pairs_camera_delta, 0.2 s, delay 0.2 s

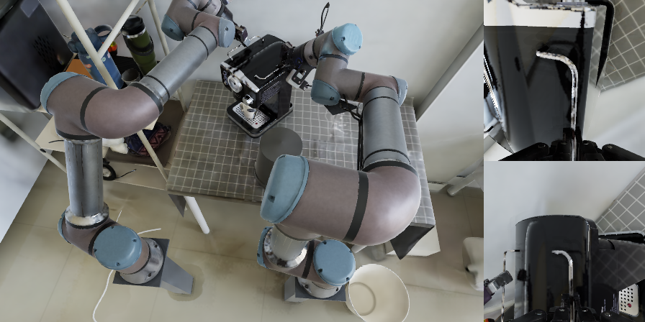R 135 -324 982, -42 -7 90, 50 81 30, 6. L 15 -440 1057, 63 30 72, -60 -40 69, 5. Camera 1030, -3 -49 -87

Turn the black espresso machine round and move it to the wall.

R: position x=+32 y=-11 z=-1 rotation rx=+0.4 ry=-3.3 rz=-5.3 grip=-6 | L: position x=+21 y=+2 z=-8 rotation rx=+0.4 ry=-2.4 rz=-5.2 grip=-5
